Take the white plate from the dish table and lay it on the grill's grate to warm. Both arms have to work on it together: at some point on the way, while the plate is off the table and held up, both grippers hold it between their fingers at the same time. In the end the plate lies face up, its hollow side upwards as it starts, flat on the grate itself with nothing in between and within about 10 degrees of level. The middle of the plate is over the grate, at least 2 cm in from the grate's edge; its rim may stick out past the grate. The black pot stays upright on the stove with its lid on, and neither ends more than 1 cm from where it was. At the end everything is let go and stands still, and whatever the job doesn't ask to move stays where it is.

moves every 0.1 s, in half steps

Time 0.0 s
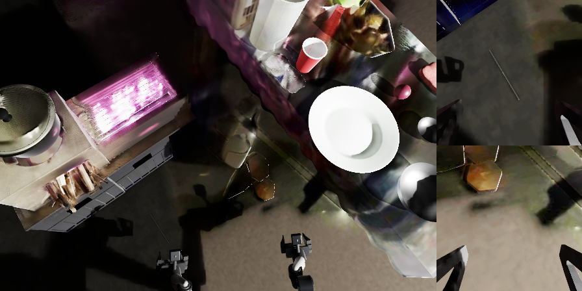C571 R623841253508565576597476510090e622788134 L478844236477566572597522511089e502789121

R487478493500496496500 L503472494502506504500 B500500499
R477454488503494490500 L503446488503510510500
R458430481505490486500 L508418483506516515500
R461424474504490482500 L511414475506518517500
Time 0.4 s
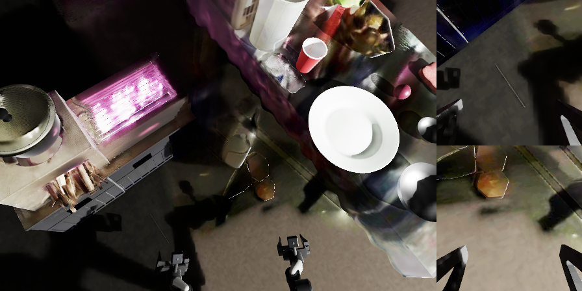C571 R615831250507563578595472515090e623789132 L479829235478560577595529505089e498789116

R455416471504490480493e503508476 L510410467506520519493
R453410471504490480493e500506484 L512404467506522521494
R447412470504488482493 L509398471506524521493
R441410472506486483500 L505396470506522523500
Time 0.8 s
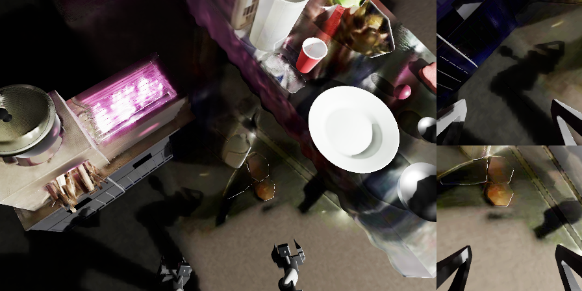C571 R603814244507560579589461522080e624789129 L484809230484552584590542491081e488785107

R456408475506488479495 L503396470506520523495e449470467
R456398479508488479500 L505394472508520523500
R458392481508488479495e513478532 L505394472508520523495
R460392482508488479500e514474538 L505398470506520523500
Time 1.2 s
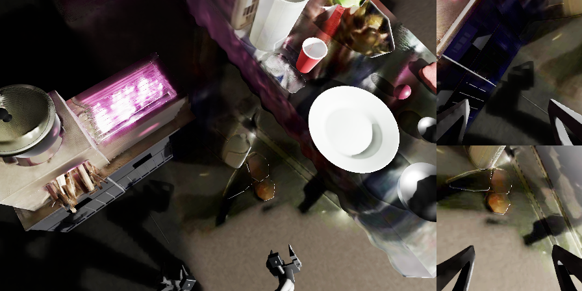C571 R593796238508557582581448529074e628785134 L486787225490545589581555482075e476775102

R459392484508486481494 L509396473506522521495
R463390484508486481500 L507388475507524527500
R471384489508486479494 L507368475511524529495e413248501
R473380489508486479500 L515358469509526531500e469356469
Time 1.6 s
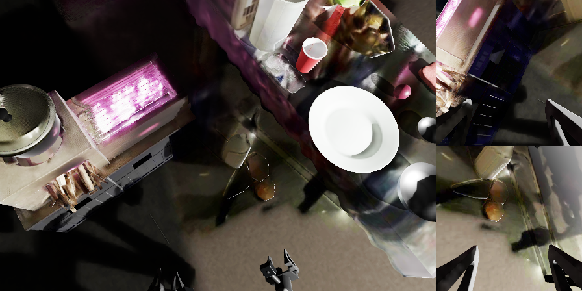C571 R584777234505554584570438536066e632775143 L481767222491537592570568479070e457743100

R479370494510486479494 L552368463507534527495e501426450
R485374492510488477500 L577372458503542526500e514450439
R492370497511484475494 L573358455505544529495e521456432
R502408500506494481500 L552404465504530519500e517456450
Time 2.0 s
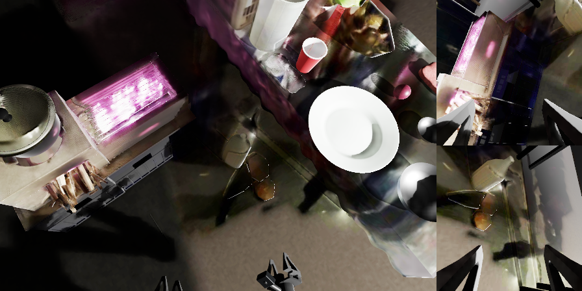C571 R580757233501549587557428539058e640753153 L488743217504531595555579472064e458733092

R502408498506496483500 L523428468502522516500e517458454
R499398494504492480500 L509424471500518516500
R504368500506488477500 L507374475510520521500
R509354507511488475493 L505374474510520521494
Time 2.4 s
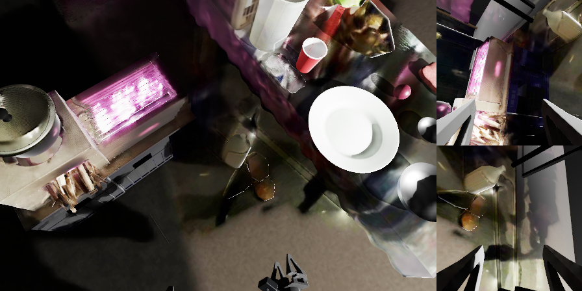C571 R578740232499547588544421543056e644731157 L493727212516530594539586466062e461727085

R508360503511486475493 L505376474510520521494
R512366503511488475492 L505378474512520521494
R512372501508486477500 L502380476512518521500
R512372501510484479494 L502380476512518521495
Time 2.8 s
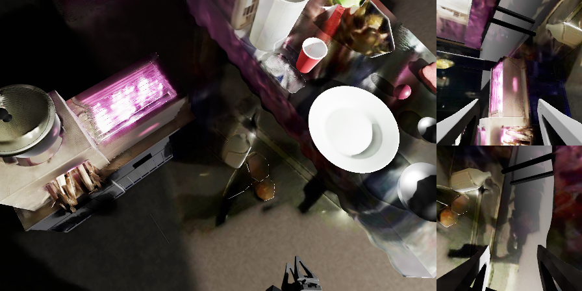C571 R579716232496544590527414543045e649701158 L496705207527527593521592467055e462726083

R520370504510484479500 L505380474512520521500e496496522
R528372505510486477493 L505378474512520521495e491490527
R535368508512488477500 L505374474512520521500
R542374506512488479495e509386396 L504382476512520519495
